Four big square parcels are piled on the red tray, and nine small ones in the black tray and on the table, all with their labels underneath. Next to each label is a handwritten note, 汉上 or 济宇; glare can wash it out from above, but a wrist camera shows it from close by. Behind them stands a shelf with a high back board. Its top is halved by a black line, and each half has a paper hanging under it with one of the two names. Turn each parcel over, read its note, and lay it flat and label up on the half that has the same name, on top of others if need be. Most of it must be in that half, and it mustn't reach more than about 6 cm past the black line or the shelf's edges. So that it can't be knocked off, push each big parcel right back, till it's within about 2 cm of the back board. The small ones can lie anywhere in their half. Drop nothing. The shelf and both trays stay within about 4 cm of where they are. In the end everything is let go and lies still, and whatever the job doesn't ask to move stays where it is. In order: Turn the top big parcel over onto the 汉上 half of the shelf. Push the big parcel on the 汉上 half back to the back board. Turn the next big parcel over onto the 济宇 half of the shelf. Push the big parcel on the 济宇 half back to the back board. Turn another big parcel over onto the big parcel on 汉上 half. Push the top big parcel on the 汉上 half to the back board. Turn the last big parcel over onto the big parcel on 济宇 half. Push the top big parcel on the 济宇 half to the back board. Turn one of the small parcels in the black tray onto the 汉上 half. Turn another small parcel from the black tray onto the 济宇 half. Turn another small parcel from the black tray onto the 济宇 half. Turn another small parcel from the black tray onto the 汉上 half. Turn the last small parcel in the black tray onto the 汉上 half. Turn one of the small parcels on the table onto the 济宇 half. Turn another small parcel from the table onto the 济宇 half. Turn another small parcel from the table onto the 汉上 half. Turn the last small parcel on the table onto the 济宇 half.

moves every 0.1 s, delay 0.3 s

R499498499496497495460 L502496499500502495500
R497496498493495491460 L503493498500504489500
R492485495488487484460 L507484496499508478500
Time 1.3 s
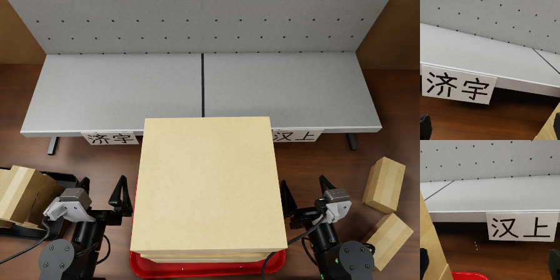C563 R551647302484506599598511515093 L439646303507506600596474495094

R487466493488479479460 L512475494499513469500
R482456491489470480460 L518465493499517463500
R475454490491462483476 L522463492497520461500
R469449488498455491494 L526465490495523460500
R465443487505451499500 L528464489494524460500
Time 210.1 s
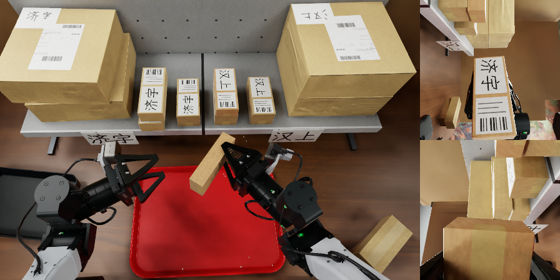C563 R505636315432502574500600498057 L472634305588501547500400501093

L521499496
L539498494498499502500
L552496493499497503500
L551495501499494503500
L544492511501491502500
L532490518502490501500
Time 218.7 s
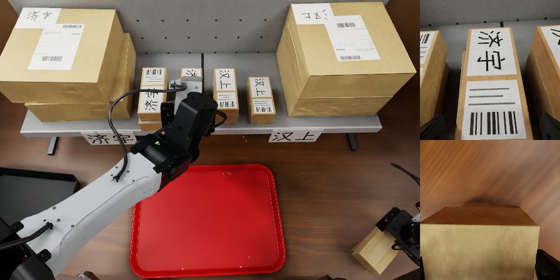C563 R617684275513598512563501423068 L487635346500549587600502499074

R495504498499500502460 L496500491
R494504498 L497500491
R495504498 L497500491
R495504498 L498499492
R495504498 L498498495
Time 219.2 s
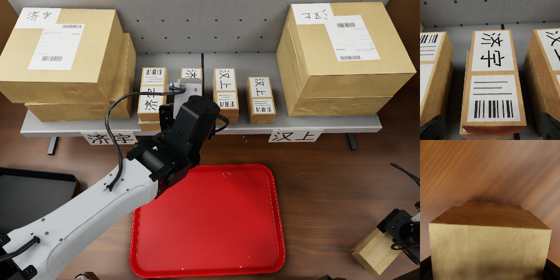C563 R617684275513598511563500423063 L487633343498549587600502501074

R495504498 L499499497
R495504498
R495504498
R495504498
R495504498
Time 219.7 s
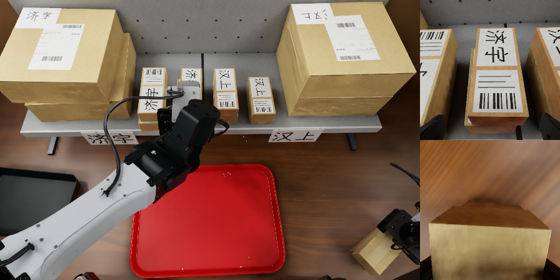C563 R617684275513598511563500423063 L486633341497549587600502503074

R495504498
R499499499 L496496490500502495520
R503495501 L491491479499503489520
R507478503 L488485466498506474510
R510460505 L487482459497509460500
R503445513507501495490 L489490460495510450500
R497435521514503488490 L494496464493512445500
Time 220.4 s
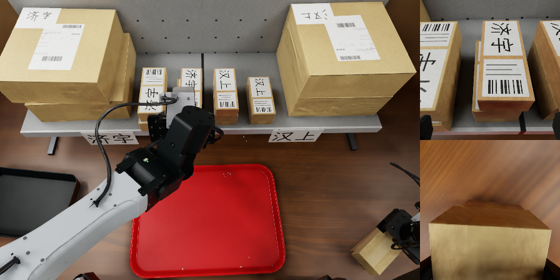C563 R616683275511599510563500422063 L483632336500549587600497502093

R467441527524504486490 L503504468490515443500
R447449533532505487490 L507508467489518443500
R427463533537503495490 L509509466488521444500
R421470532538501503490 L509510464487525445500
R420471532538497511490 L509511463486530449500
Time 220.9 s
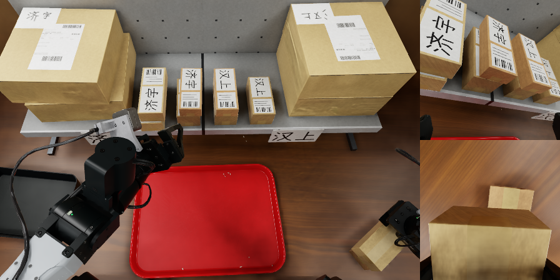C563 R608667278517597518563503423063 L473628322534539585579439496093

R418470531538493518490 L509513460484534453500
R417470530535489525490 L511514460483537463500
R415470528532486530490 L511516462482538471500
R414471525526484536490 L511512469485531481500
R413471522522482539490 L509512476486523489500
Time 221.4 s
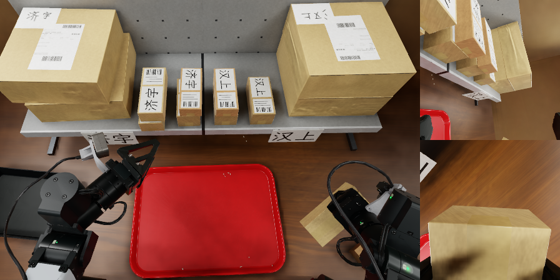C563 R575655292512575565571539441063 L469630312568508573524403489093

R417473519516481541490 L507506483491515494500
R420475516510481541490 L504501490496509497500
R427481514504481539490 L501502495498506499500
R432485511500481536490 L500502497499504500500
R438486510497482533490 L499502498499503500500
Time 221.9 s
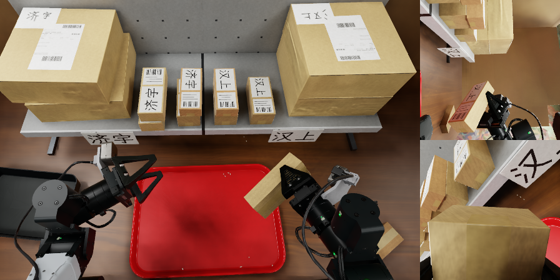C563 R540644306465538586555582486063 L471634305586501551501400500093

R440485509496482531490
R450487508495484525490
R460490506494486520490
R476486503497491514490
R487481502500495509490 L500498501
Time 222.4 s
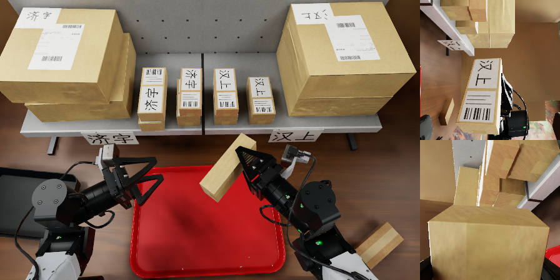C563 R512638314434509575515599501063 L471634304588501548500400502093

R494477502504497506490 L500498501
R495475502506498504490 L500498501
R495476502506498503490 L499498501
R496477502506498502490 L500498501
R497478503506498502490 L500498501
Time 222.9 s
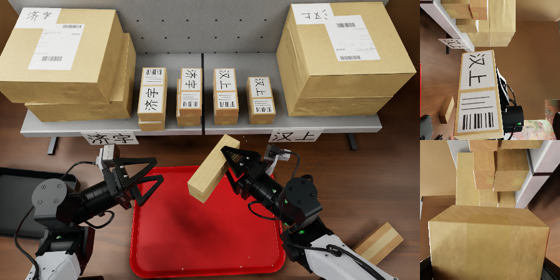C563 R506641314428507569502600493063 L471635303588501547500400502093

R498483502505499502490 L500498501
R499490501503499501490 L500498501
R501494501 L500498501
R501495501 L500498501
R500497500 L500498501
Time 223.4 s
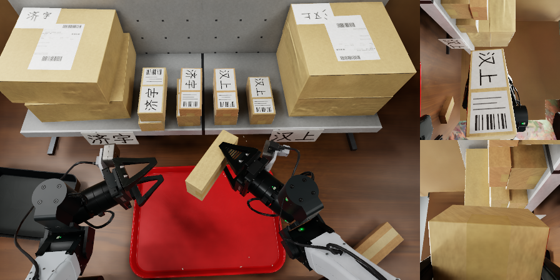C563 R504637315426503567501600496063 L471635303588501547500400502093

hold
hold
hold
hold
hold
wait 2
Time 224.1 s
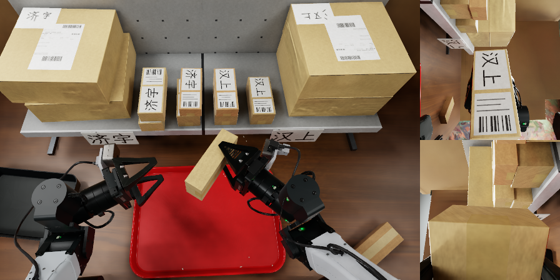C563 R504635314426502567500600498063 L471634303588501547500400502093

hold
L510500498
L520500496499500501500
L538500494497499501500
L549499495497497501500
L548498502498494501500
L540500512498491501500
L527504517497490501500
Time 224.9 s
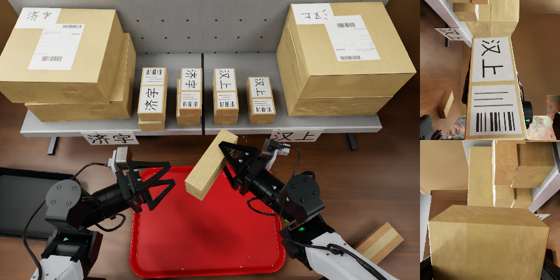C563 R504635314426501567500600498063 L481634300590503543501400503093

L519504517497491500500
L509502513498493499500
L504501508498495499500
L501502504498497499500
L501501502
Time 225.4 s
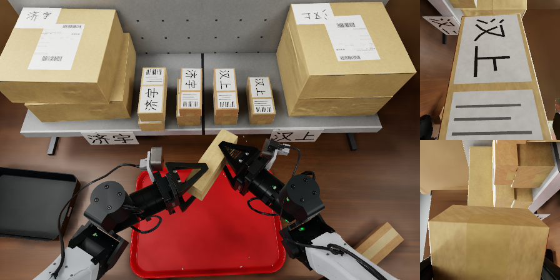C563 R504635314426501567500600498063 L497634300589505545504400504093

L501501501
L502501500
L502501500498500499460
L501501500498500499460
L500501500499500500460
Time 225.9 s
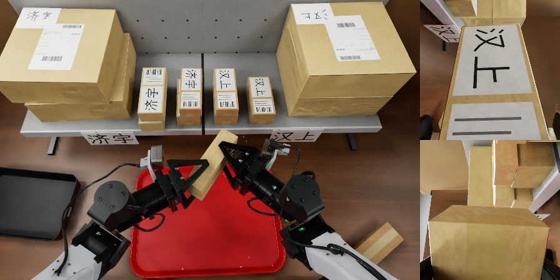C563 R504635314426501567500600498063 L497634302587505549503400504093

L500501500499500500460
L500501500499500500460
L500501500499500500460
hold
hold
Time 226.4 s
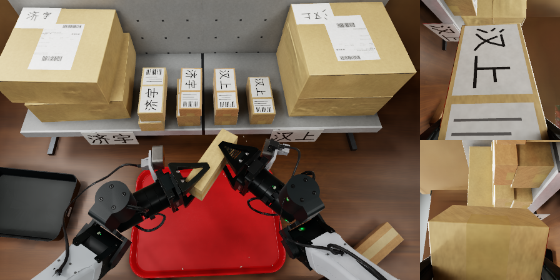C563 R504635314426502567500600498063 L497634302587505549503400505063

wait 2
R500500500500500500531
R500500500500500500531
R500501500500500500525
R500503500
R501503500
R501504500
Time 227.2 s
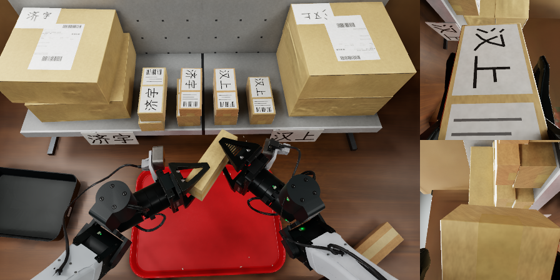C563 R504635314426501567500600498092 L497635302587506549502400507063

R500504500
R506503495
R512504490
R527505477499501498500 L501496501
R538511464498500497500 L502495502502500502490
R538513465499502491500 L509482510502496507490
R531515471499503485500 L516467516504493512490
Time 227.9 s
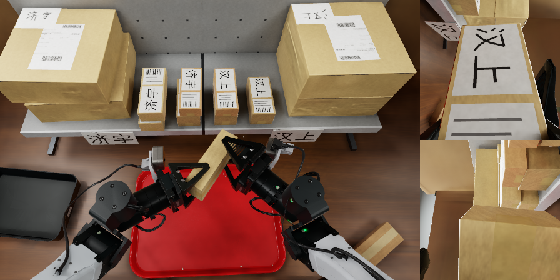C563 R506633313427500568499600500092 L497634302587505549502400507062

R527518478499504477500 L523448527510489519490
R528513484501506473500 L525440535514486525490
R532503487503506467500 L527449543516483532490
R538498489504506463500 L526463547517482538490
R548501489501505457500 L524480549518482542490
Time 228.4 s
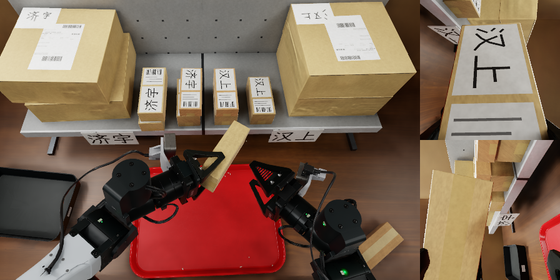C563 R522639301434519573516598489092 L505626306583522551520402510062

R555505487498504452500 L521489548519483544490
R562508485493501450500 L519501546520485545490
R568512483487499449500 L518509544519486546490
R576517480479499453500 L516520542518488547490
R581519477473499457500 L515526541518488548490
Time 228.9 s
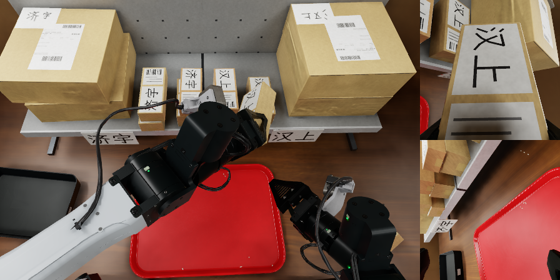C563 R539643292458556571559577474092 L521614321556548567565424500062

R584521474470502467500 L513534539517489547490
R585522470468504475500 L512538537516489547490
R584522466471508486500 L504533535512491537490
R582522464474512493500 L498525535509493527490
R573520466480514497500 L491513534506495516490
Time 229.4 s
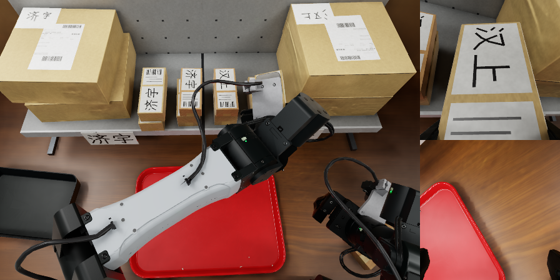C563 R570651282500590544580526447092 L534624335518555582596473497062

R565518470486515499500 L490507534505496509490
R542511479492509499500 L487509537503496506490
R523505487495505500500 L487513538502496505490
R508501494 L490515529500497504490
R505500497 L493513519500498503490
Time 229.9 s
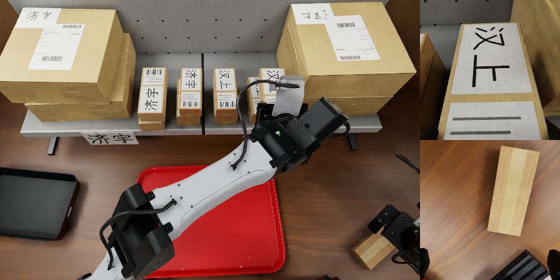C563 R602660269511598514565503424092 L538632346502550587600498499062

R502500498 L495510512
R502500498 L496507509
R502500498 L495508508
R502500498 L495508508
R501500499 L495508508
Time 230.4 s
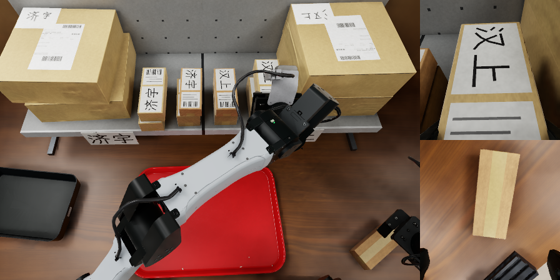C563 R605661267511599511564502423092 L536634353499548588600501501062

R501501499 L495508508
R500500499 L496508507
L498507504
L500504501
hold
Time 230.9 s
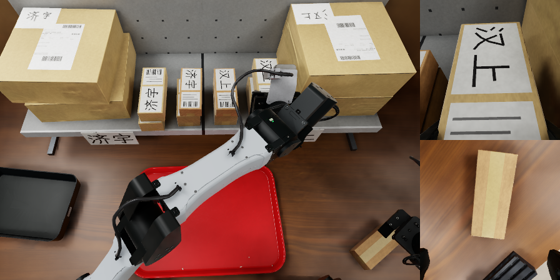C563 R605661267511599511563501423092 L535635354498548588600501501062

hold
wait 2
R504510503501501499500 L500503499
R509520506502503498500 L500507499
R515542510502506497500 L499515499
R513563509501509500500 L498524498
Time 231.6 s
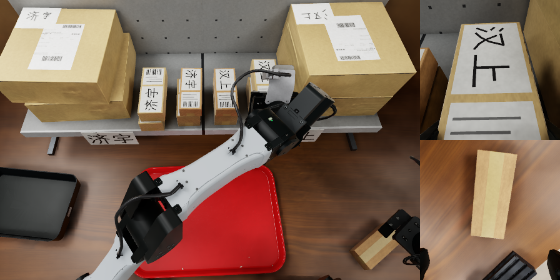C563 R606661267512599511563501423092 L535636355498548587600502502062

R509571508500509502500 L497521497498500502490
R505570506500509503500 L496514497
R499560503499506504500 L496509497
R494553500498504506500 L495509496498500502490
R490537498497502505500 L495509496497500502490
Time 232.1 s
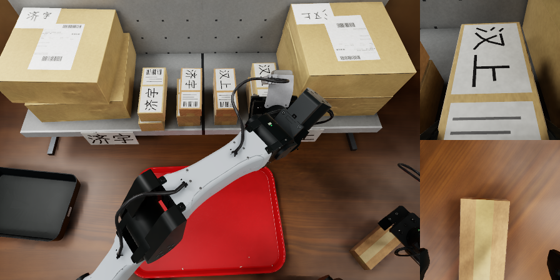C563 R618677273524596516558500418092 L536640356498547588600500502062

R488526497498501505500 L495509496497500503490
R488517497498501504500 L496504489497500502519
R488513497499501503500 L496499482497500502519
R487511496499501503500 L497489468498500502516
R487510496499500503500 L499469459
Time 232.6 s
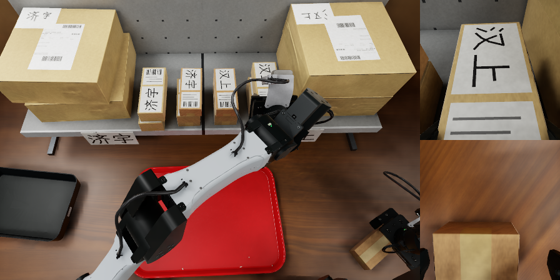C563 R621691275523596515555500416092 L536640356498547588600500502063

R487510496499500503500 L502456457503499496500
R487510497499500503500 L502454461504499495500
R490507498499500502460 L498466477504497495500
R495504500500500501460 L496478488504497496500
R498502500500501501460 L497484493503497497500
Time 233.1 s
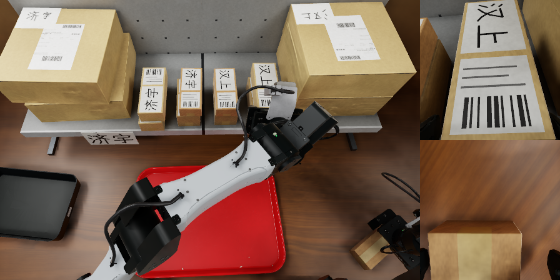C563 R620692274521597514554501416092 L535639345497552586600506500080

R498501499500500500460 L497485494503498498500
R499501500500500500460 L497485494503498498500
R499501500500500500460 L498485494503499498500
R498501499 L498485494502499498500
R499501499 L498489495
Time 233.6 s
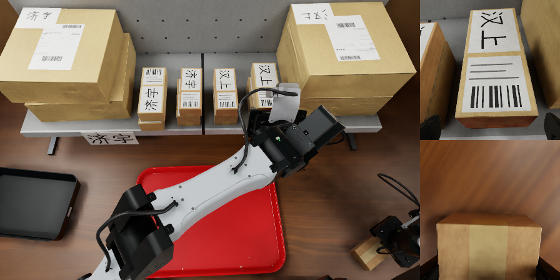C563 R618693274520597514554501416056 L535636342497551586600504501080

R498501499 L499495497
R499501500
R499501499
L501502500
R499501500
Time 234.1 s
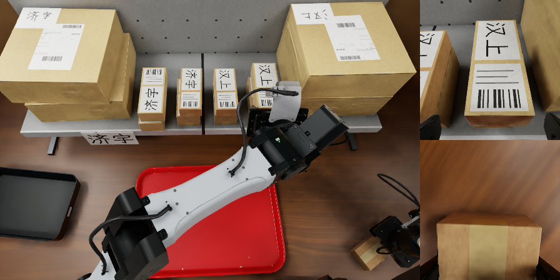C563 R618693274520597514554501416056 L534632341497549587600501503080

R499501500
R499501499
R499501500
hold
R501495500 L493499492500501499514
R503489501 L485496484499502497514
R505471503 L467491468497504490507
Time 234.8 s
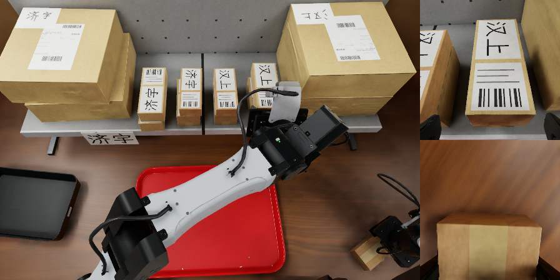C563 R618693274520597514554501416056 L534632341497549587600502503080

R509453505 L454484456494507481500
R517431510503500495490 L445484450490509468500
R521417513505500492490 L444488450486510459500
R501423517511501489490 L448502457482510453500
R481434521516502487490 L454512463479510450500
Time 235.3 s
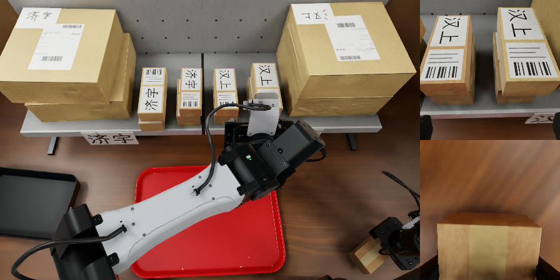C563 R615688272513599510554501416056 L522629330505551586600492499093

R453450526524501489490 L462519467479512448500
R435464528529501492490 L468521468479514447500
R421476528532497501490 L472521469482517448500
R420476529535494506490 L475522469484519449500
R419476529535490513490 L478523470487523455500
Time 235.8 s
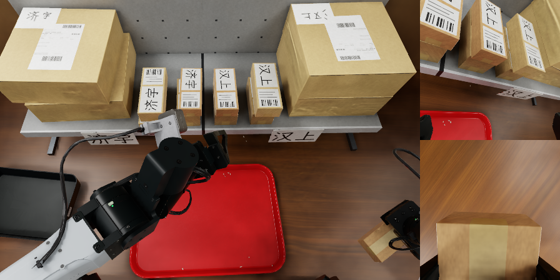C563 R607662279528592526557506418056 L494625316543546578575434499093

R417477529534486518490 L480524470489526459500
R416477528531484526490 L485524471491529468500
R415478524527482531490 L487526471491531475500
R416478522522481535490 L495523473490528483500
R415479520517480538490 L500523475489524489500
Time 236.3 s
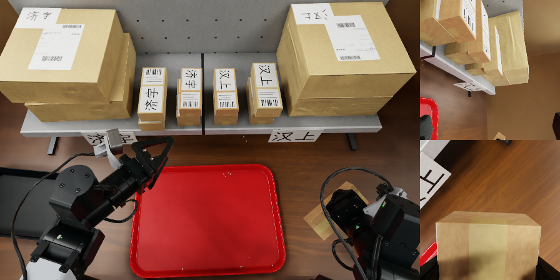C563 R573652293514569571570544444056 L476628312570512570521402496093

R419482518511481539490 L504519479490518494500
R422486516506481538490 L504512485494512497500
R429491514500483536490 L503511489495508499500
R434493512497483533490 L501510492497505499500
R439493512496484531490 L500510494497504500500
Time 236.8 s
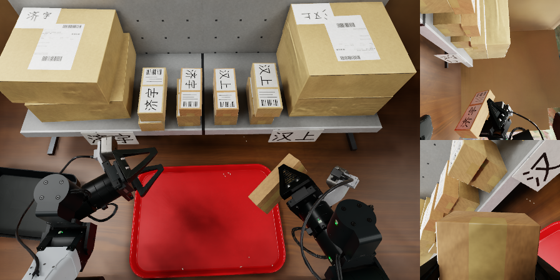C563 R538641305466532588553584489056 L472632308585500552501400498093

R441494511495484529490 L499511495497503500500
R452497508493487523490 L499508496497503500500
R462501506492489518490 L500506497
R479493503496493512490 L500503498
R488492502498496506490 L500502499
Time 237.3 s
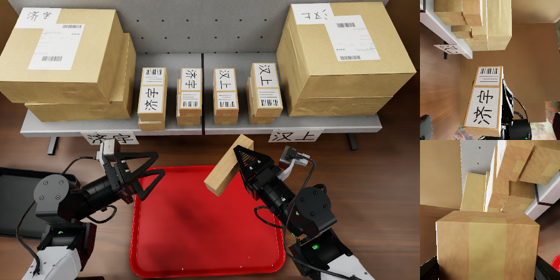C563 R511636313438506578513599503056 L472633306587500548500400500093

R494487501501497504490
R494486501503497503490
R495486502503498502490
R495488502503498501490
R496488502503498501490
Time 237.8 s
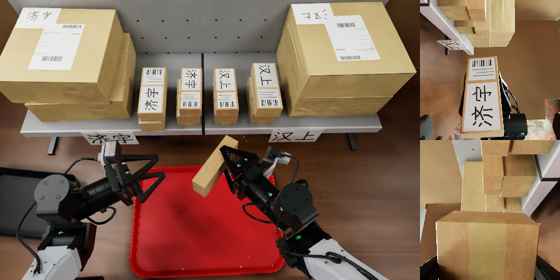C563 R505639314433504574502600496056 L472634305588501547500400502093

R496489502503498501490
R498492501
R499496501
R500498501
R501498501
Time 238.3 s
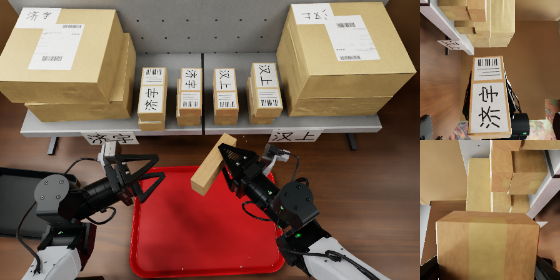C563 R504636314432502573500600497056 L472634305588501547500400502093

R501498501
hold
L509500499
L519500498
L538500495499498501500
L551499494498497501500
L550497500500494501500
L544496509501491500500
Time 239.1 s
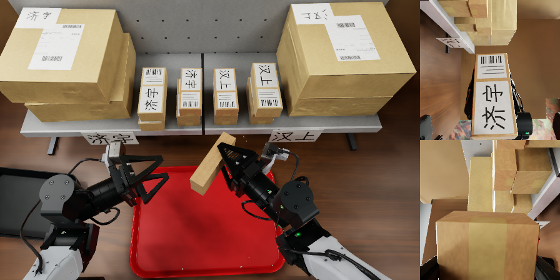C563 R503635314431501573500600498056 L476635304589502545501400503093

L534495516501490500500
L527489518502491499500
L516484516503493498500
L509484511503495497500
L505484507503496497500
